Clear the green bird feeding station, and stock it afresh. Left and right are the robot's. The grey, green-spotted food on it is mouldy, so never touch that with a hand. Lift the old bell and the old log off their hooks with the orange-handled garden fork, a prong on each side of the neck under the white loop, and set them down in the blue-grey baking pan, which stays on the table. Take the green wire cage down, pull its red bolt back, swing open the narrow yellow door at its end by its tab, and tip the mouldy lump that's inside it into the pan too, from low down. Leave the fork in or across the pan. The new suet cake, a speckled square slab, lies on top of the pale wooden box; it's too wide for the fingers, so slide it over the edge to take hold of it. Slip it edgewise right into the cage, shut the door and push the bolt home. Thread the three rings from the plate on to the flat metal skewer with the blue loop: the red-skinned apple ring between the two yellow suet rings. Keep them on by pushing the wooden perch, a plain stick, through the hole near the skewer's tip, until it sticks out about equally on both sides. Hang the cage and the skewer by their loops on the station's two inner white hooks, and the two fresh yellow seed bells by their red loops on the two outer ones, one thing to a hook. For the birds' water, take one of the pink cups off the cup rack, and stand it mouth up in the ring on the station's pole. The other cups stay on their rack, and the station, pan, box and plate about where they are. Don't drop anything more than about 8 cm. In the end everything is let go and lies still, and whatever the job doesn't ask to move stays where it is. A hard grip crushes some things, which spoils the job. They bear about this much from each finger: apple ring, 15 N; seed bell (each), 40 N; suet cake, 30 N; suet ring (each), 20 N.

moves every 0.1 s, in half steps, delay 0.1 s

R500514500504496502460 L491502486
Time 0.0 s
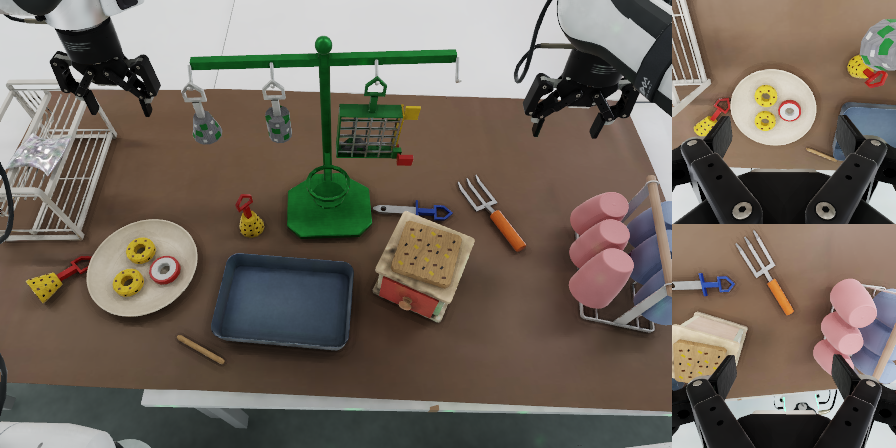C559 R593641374504599489599494488087e601579262 L410641388496599490600503496087e399582277

R502530498508492502460 L483502471
R504556498516484503461 L468506445
R506574490520478505477 L454506422
R507574482522478505493 L450504414
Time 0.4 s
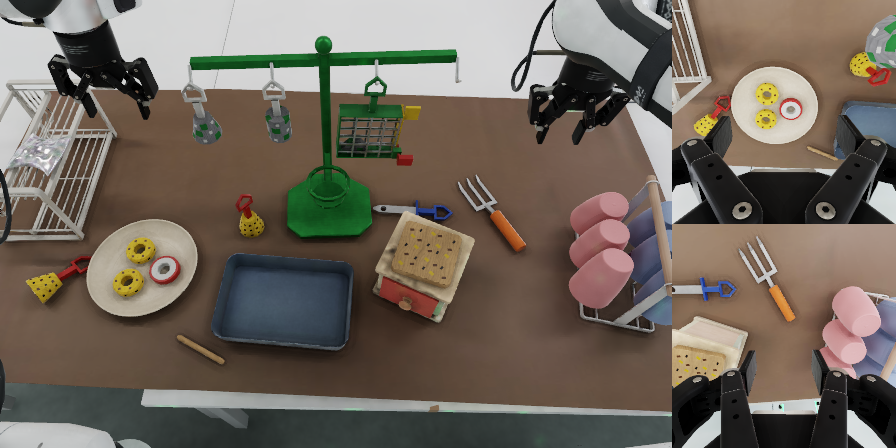C559 R593645376504600493600495491051e601579261 L408642386496599489600503496087e399581275

R509576474522476507500 L446504404
R509576472524474507500 L445506400
R507578474526474509500 L443510398
R503558476520480507500 L456510420506502500500
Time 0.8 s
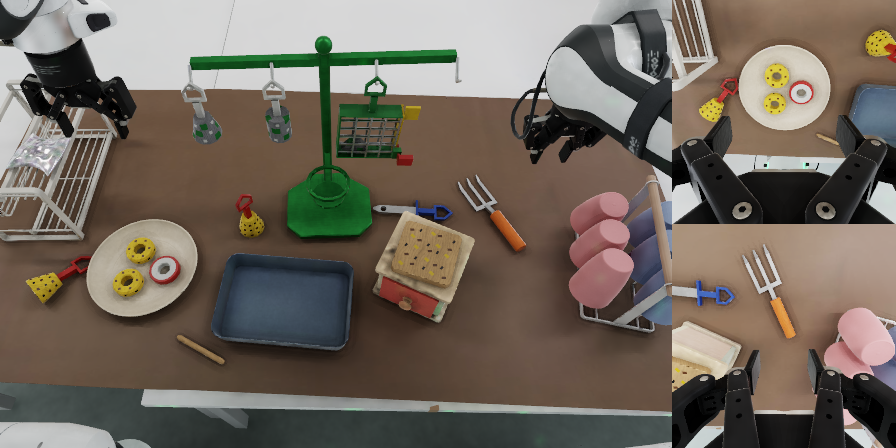C559 R594657375503600504600497502048e602578254 L401642375496599487600503497087e398580265

R501564476522480509500 L456510422506502500500
R497568478525476511500 L456512420506504500500
R497574480527474511500 L454512420
R497584476527472513500 L457512430506504502500
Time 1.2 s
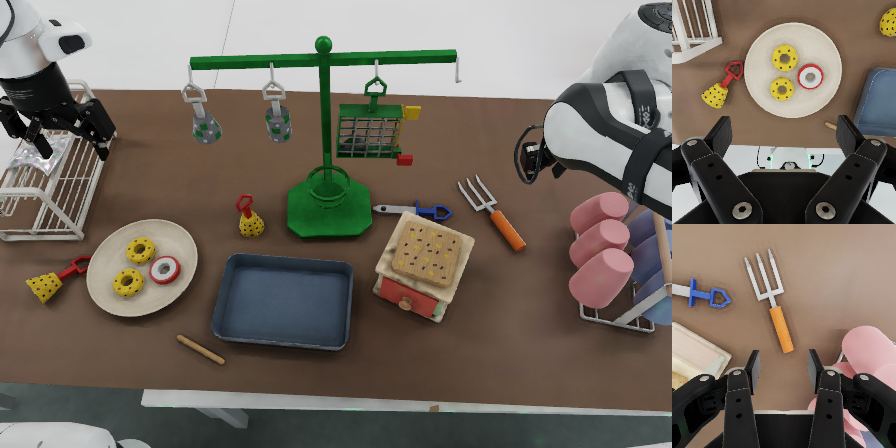C559 R595668374500599514599498513048e603578248 L396643365497599487600503497087e397579254

R497586476527472513500 L461508440506502502500
R497580478527474511500 L466508449506502502500
R497582480527474511500 L474506465504502504500
R495578482527476511500 L479506477504504504500
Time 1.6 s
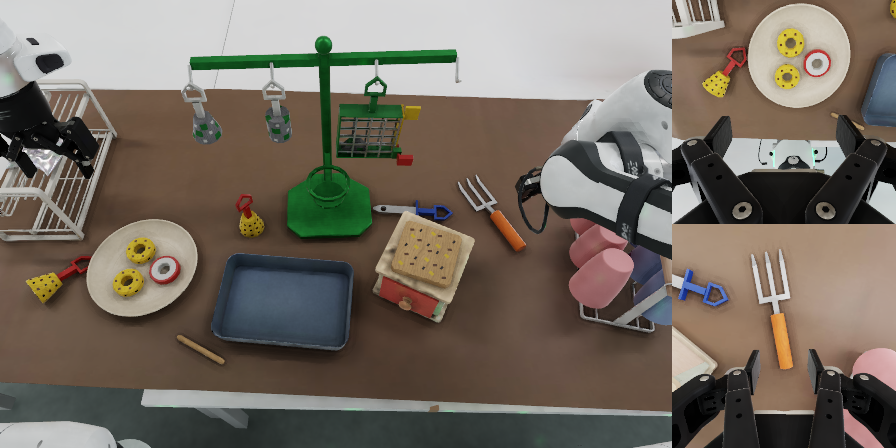C559 R596682373493596526597500526048e605578246 L392643357498599488600501497087e397580246

R495572484524478509500 L483504487504504504500
R497550488516484507500 L484504491504504504500
R496542496512488505500 L484502493504504504500
R494536506510492504500 L484502493504504504500
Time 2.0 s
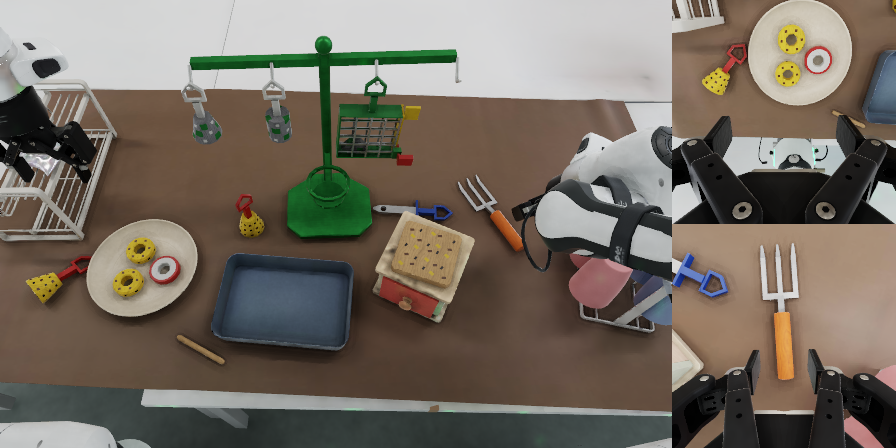C559 R596692371487593534594501535048e607578246 L391644356498599488600501497087e396580245

R495536512508492504500 L486500491504502504500
R495538512508494502500 L490500490
R496536510506494502500 L496498492
R498530508506496500500 L498498496
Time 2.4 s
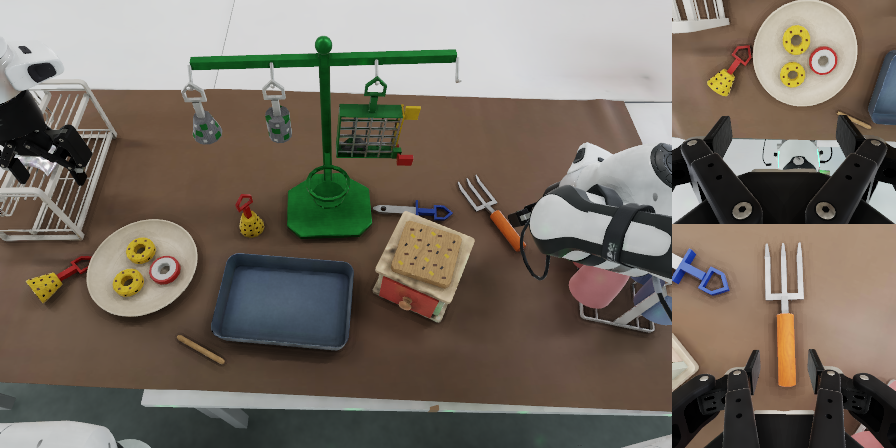C559 R595697371484591537592501538048e608578249 L390644355497599489600503496087e397581243

R498524508
R498522510
R498520510 L502502504
R498520510 L502502504
